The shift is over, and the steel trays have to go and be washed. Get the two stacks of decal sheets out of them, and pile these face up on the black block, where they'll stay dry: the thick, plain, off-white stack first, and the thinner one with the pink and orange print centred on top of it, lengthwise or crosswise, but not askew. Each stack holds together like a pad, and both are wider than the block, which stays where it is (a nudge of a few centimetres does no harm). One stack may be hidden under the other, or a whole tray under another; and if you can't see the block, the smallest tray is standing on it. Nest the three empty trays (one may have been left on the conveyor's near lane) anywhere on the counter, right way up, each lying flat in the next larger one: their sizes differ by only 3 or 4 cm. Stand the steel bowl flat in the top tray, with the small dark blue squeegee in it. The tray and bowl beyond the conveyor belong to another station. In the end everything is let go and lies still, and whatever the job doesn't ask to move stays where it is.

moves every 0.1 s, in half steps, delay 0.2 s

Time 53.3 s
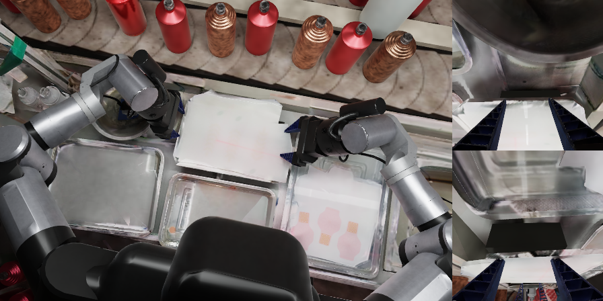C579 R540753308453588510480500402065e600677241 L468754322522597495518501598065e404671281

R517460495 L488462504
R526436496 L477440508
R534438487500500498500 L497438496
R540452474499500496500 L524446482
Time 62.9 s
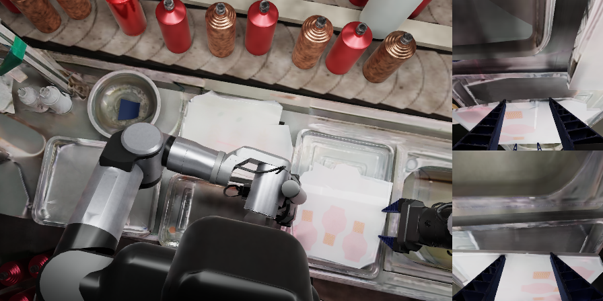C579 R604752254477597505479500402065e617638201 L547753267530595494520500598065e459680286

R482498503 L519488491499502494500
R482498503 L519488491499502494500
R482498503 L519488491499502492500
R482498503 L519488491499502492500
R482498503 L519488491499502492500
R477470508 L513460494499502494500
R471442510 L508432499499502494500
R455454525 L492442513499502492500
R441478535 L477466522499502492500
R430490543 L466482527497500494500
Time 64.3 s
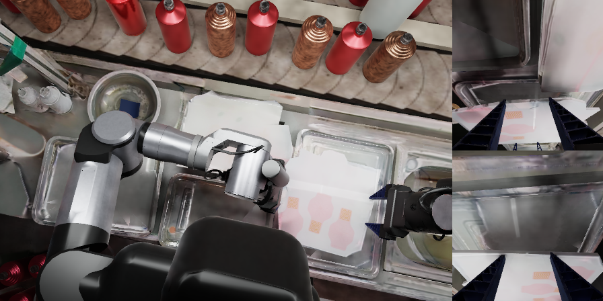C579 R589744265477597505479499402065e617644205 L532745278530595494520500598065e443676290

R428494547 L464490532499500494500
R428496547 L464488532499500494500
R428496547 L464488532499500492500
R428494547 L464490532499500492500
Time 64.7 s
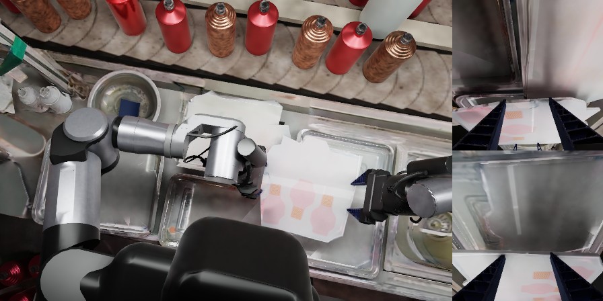C579 R579744272477597504479499402065e617653211 L522745285530595494519500598065e433674291

R430494547 L466490531497500492500
R430494547e481552549 L466490531497500492500
R431494549503496504500e478550552 L467490533499500494500
R429492551503496506500 L465492536499500494500
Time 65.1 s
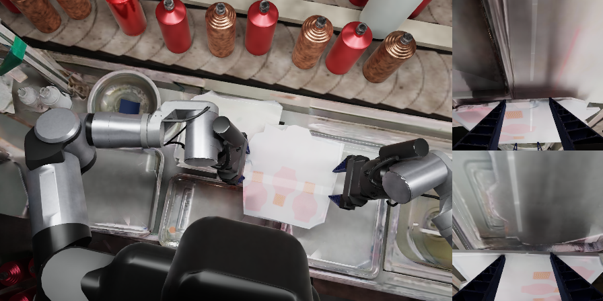C579 R566744282477597504480499402065e614663222 L509745294530595494519500598065e421671289

R431494549503498504500 L467490535499500492500
R430494547 L467490533499498492500
R431494549503496506500 L467490533499498494500
R431494549503496506500 L467492533499500494500
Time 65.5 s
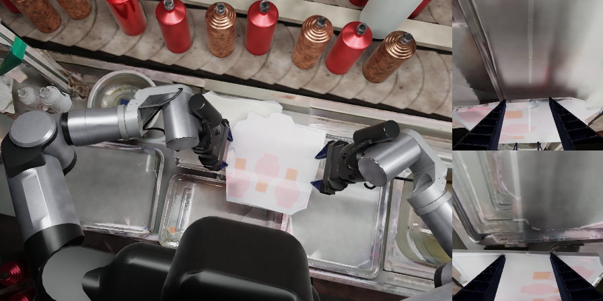C579 R556744290477597504480499402065e609669231 L499745302530595494518500598065e414669287

R431494549 L467492535499500494500
R430494547 L467492535499500494500
R432494547 L471492533499500492500
R452492530 L488492516499500492500
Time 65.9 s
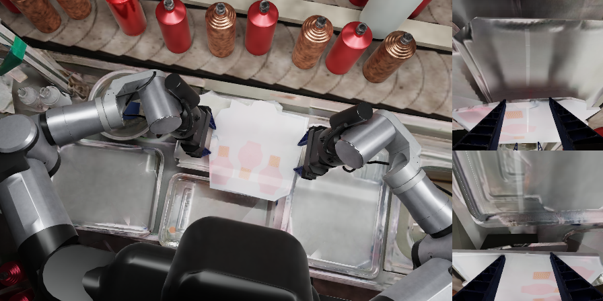C579 R544744300477597503481499402065e602673242 L487745311530595494518500598065e407667285

R458492527 L494492513499498494500
R456494527 L494492515499500494500
R454492527 L490494516
R461494522 L497494509499500494500
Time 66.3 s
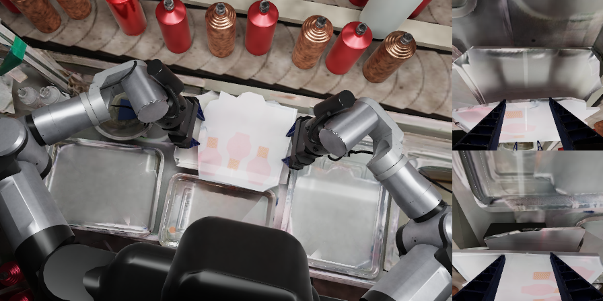C579 R539744304477597504481499402065e597675248 L482745315531595495517500599065e404666283

R468500517e478516514 L505500503499500494500
R474506512 L510504500499502494500
R477506510 L514506498497502494500
R479506509 L516506496497500494500
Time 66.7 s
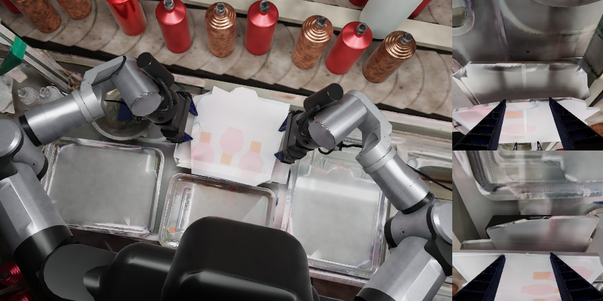C579 R535746307477597504481499402065e593677251 L478746318531595495517500599065e403666283

R479506509 L516506496
R477504510 L516506496499502494500
R477504510 L516504498499502494500
R479502507 L516502496
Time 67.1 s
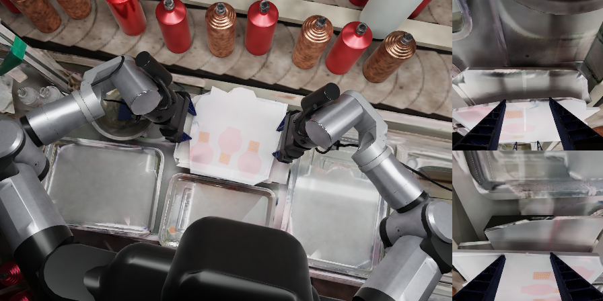C579 R534748307477597503482499402065e592678251 L477748318531595495517500599065e403667283

R481498507 L517498493
R483496507 L519496493
R483494507 L519496493
R483494507 L519496493
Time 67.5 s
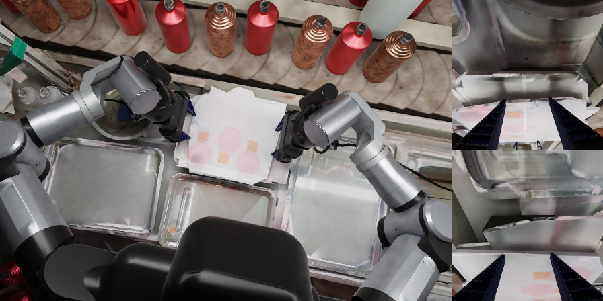C579 R534749308477597503481499402065e591678251 L477749319531595495517500599065e403667282

R483494507 L519496493
R483494507 L519496493
R483494505 L519496493
R483494505 L519496493
R498492502 L505494495
R512492500 L490492498
R518478501 L482480503
R524472498 L478472503
R524454500 L478456503
R520440499 L482440503
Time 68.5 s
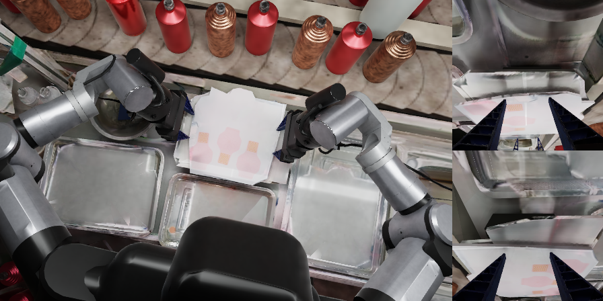C579 R536744307474596504482499402065e594676250 L474744319534594494518500598065e400664281

R512460502 L490460503
R509490503 L496490501
R506502501 L497502496
R506502501 L496502499
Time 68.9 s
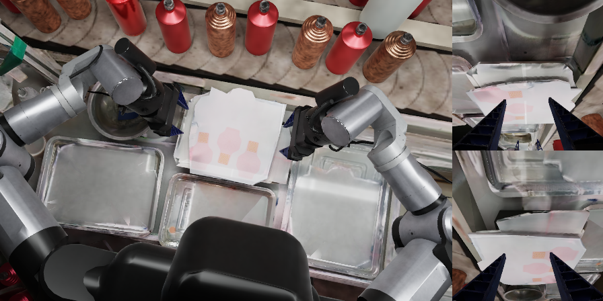C579 R538737307474596505482500402065e596673250 L473737320534594494518500598065e399662280

R506502499 L496502499
R504502499 L496502499
R504502499 L496502499
R506502501 L496502499
R506502501 L496502499
R504502499 L496502499
R504502499
R506502499
R506502499
R504502499
R504502499
R506502501
R506502501
R506502499
R504502499
R504502499
R506502501
R506502501
R504502499
R504502499
R506502499
R506502499 Le501530494
R504502501 Le504558487
R504502501 L504500499e510568484
R506502499 L504498501e516568483
R506502499 L504498501e522566485
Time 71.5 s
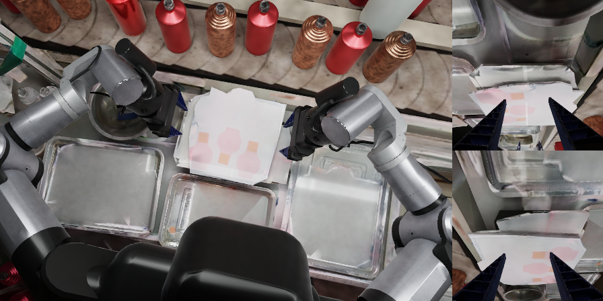C579 R538737307474596505482500402065e596673250 L472738319533594494518500598065e400670279

R506502499 L504496501e528564484
R504502499 L504496501e532562485
R504502501 L504498501
R506502501 L505496503
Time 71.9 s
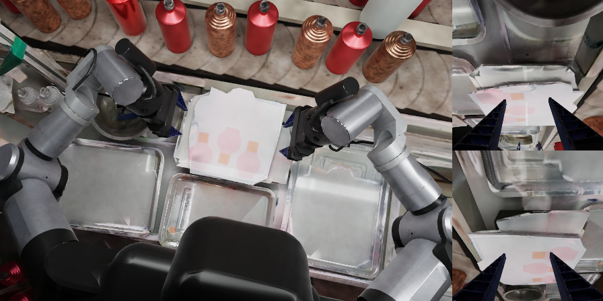C579 R538737307474596505482500402065e596673250 L472738319533594493518501598065e404682276

R506502499 L501498504
R506502499
R506502501
R504502501
R504502499
R506502499
R506502501
R504502499
R506502499
R506502501
R506502501
R506502499
R506502499
R504502501
R506502501
R506502499
R506502499
R504502499
R504502501
R506502501
R506502499
R506502499
R506502501
R480502491506490499460 L472500490505498503460
R454504479510480498460 L443500482507498507460
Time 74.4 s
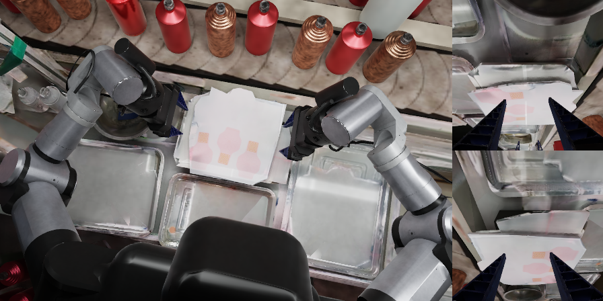C579 R538737307474596505483500402065e596674250 L472737319534594494518500598065e404685274

R448504478510478498467 L436504479507498507471
R448504480512478498486 L440502479507498507491e440470463
R446504478512478498495 L436502475507498507500e437464459
R450504477510480500500 L439504475507498507500
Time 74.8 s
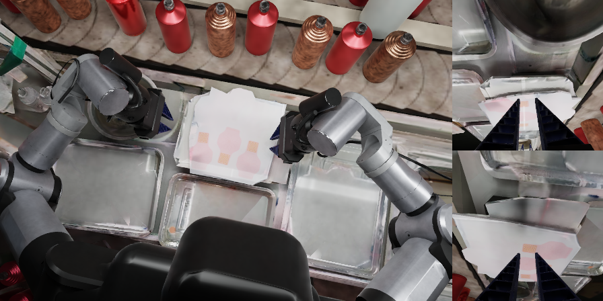C579 R526737303474596509500509400019e594675250 L459737316529596501516494599023e395682267

R455502481512480500500 L441504473505498507500
R452504479514476498500 L435504473507498507500
R454504479510478498500 L439504475507498507500
R457502482510480498500 L441504471505498507500
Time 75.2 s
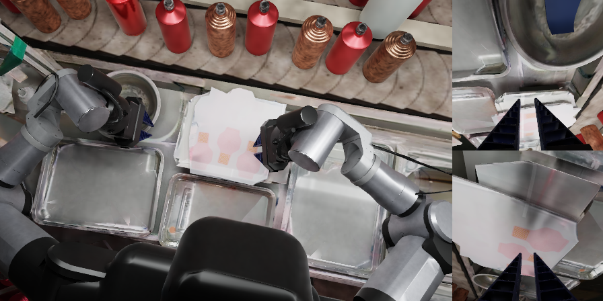C579 R517738298472595512514516402019e591677252 L447738312525597506515490598023e386677259

R455502483514478500500e479520505 L439504469507498507500
R459502482512478500500e480520503 L445506468505498507500
R463502481510480498500 L446508464505498507500
R459502482512478498500 L442508462507498507500
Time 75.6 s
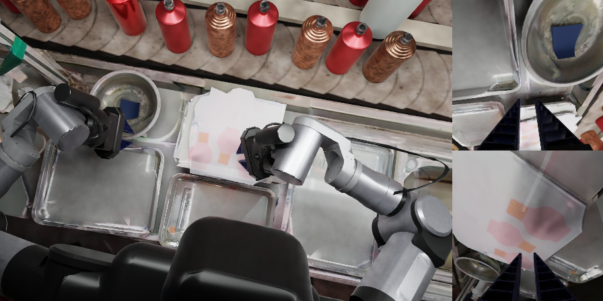C579 R507738294470594515529524407019e588680253 L435738306520597511514486598023e378672248

R463502481510480498500 L448508463505498505500
R463502485512480500500 L450508461505498505500
R459502484514478500500 L445510456507496507500
R463502483510480498500 L451510457505496505500
